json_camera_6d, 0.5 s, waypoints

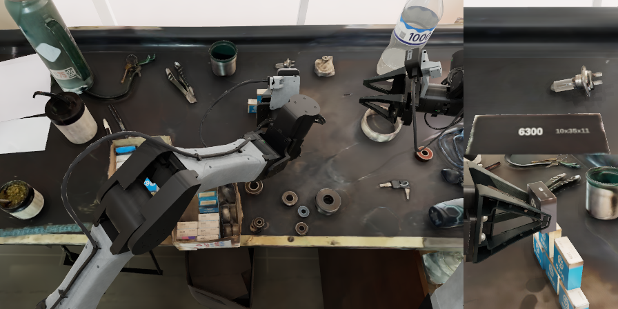R 283 -130 689, -93 -18 33, 32 -83 46, 48. L 105 -145 764, 1 -73 68, 100 -2 -4, 35. Camera 708, -3 -49 -87
{"right": {"position": [0.283, -0.130, 0.689], "rotation": [-0.189, -0.533, -0.825, 0.325, -0.827, 0.460], "gripper": 0.048}, "left": {"position": [0.105, -0.145, 0.764], "rotation": [-0.043, -0.682, -0.730, 0.999, -0.021, -0.039], "gripper": 0.035}}

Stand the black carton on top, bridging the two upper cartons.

{"right": {"position": [0.283, -0.130, 0.689], "rotation": [-0.190, -0.531, -0.826, 0.325, -0.828, 0.457], "gripper": 0.048}, "left": {"position": [0.110, -0.152, 0.779], "rotation": [-0.031, -0.693, -0.720, 0.999, 0.007, -0.049], "gripper": 0.030}}
